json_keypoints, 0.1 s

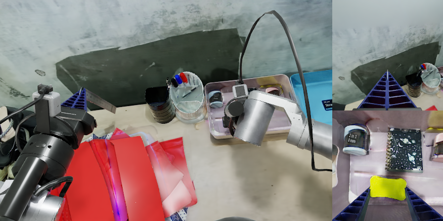R 478 -249 41, 46 -9 -88, -19 -98 0, 66. L 520 149 396, 91 -36 -21, -40 -90 -19, 2. Camera 134 -53 864, 50 4 -87, -24 -95 -19
{"right": {"points": [422.9, -237.9, 147.0, 486.3, -206.4, 40.9, 470.2, -291.3, 41.3]}, "left": {"points": [410.9, 191.9, 420.3, 515.6, 138.7, 393.4, 524.4, 158.4, 397.6]}}

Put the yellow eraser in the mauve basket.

{"right": {"points": [422.5, -237.5, 130.2, 483.7, -211.6, 23.6, 469.7, -284.4, 23.7]}, "left": {"points": [410.9, 191.9, 420.3, 516.0, 139.5, 393.6, 524.0, 157.5, 397.4]}}
